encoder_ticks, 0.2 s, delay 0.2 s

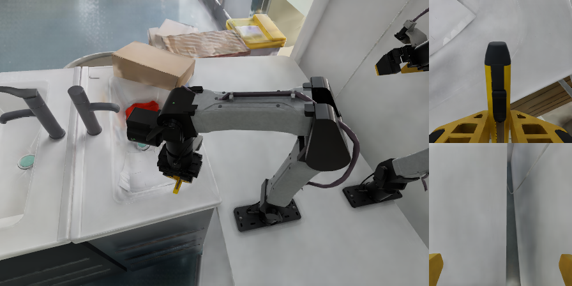R joints -13 78 96 -83 -5 -12, 279 -243 293, 44 -1 -90, 1 -100 2, 94. L joints 66 89 72 -74 0 93, 106 441 125, -1 0 -100, -45 -89 1, 13. Camera -166 470 652, 56 -22 -80, -22 -97 11
1903,2933,3145,1104,1996,1912,94,2798,3064,2870,1212,2046,3109,13

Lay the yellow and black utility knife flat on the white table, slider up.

1903,2933,3145,1104,1996,1912,94,2584,3080,2837,1255,2051,2874,0
